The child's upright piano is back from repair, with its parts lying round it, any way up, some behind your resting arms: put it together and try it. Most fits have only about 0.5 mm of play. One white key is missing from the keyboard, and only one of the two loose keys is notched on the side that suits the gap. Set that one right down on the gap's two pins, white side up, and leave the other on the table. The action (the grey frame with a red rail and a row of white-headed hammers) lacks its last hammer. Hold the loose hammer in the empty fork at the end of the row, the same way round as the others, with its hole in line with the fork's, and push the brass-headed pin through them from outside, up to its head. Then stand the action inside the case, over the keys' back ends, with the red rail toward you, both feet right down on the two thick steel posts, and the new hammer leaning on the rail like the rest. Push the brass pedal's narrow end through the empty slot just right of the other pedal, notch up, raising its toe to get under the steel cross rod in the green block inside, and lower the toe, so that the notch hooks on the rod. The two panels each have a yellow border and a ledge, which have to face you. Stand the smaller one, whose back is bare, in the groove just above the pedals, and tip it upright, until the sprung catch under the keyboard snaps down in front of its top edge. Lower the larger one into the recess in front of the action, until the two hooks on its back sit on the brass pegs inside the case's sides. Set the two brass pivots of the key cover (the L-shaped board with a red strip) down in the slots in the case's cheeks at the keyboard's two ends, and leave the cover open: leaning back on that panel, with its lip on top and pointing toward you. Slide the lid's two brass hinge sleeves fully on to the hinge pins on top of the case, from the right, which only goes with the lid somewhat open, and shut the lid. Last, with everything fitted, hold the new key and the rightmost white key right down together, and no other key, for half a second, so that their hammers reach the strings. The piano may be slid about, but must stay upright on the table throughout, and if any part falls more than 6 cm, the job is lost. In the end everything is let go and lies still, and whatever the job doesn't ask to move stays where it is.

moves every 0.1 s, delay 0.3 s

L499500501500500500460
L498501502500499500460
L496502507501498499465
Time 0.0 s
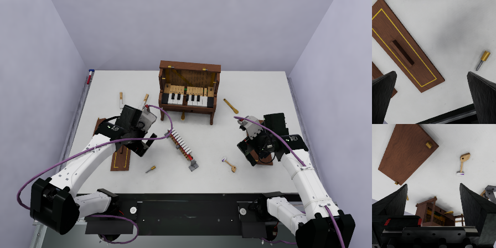C559 R575707343479587544424514436093 L454711351514588545580517442093

L494503511502496499492
L490505521504494497495
L489506531507492496500
L486507541510490494500
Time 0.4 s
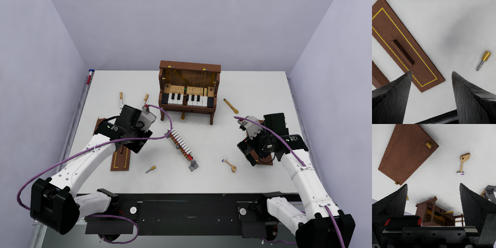C559 R575707343479587544424514436093 L453711352513588545581517444050

L486507547512490493500
L490504544512492493500
L490503547513492493500
L491502549514492493500
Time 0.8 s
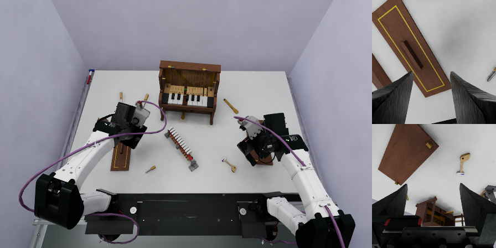C559 R575707343479587544424514436093 L447715358509587548587517453048

L489503550514491492500
L486503552515489492500
L486502553515488491500
L487500553516488491500
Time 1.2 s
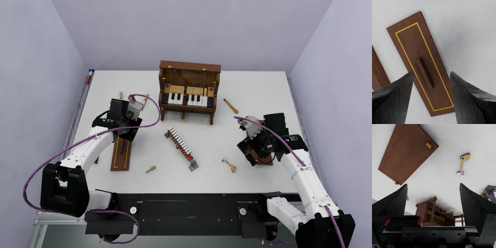C559 R575707343479587544424514436093 L442718369507583555592516464048

L486499554516487491500
L486496557517487491500
L486493558518487491500
L484490562519486491500
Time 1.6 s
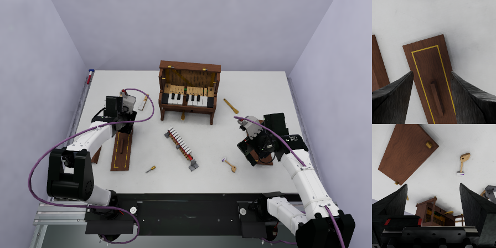C559 R575707343479587544424514436093 L436724380504579561596514476048

L483485564521486491500
L483483564521486492500
L484482558520487493500
L486482551518489494500
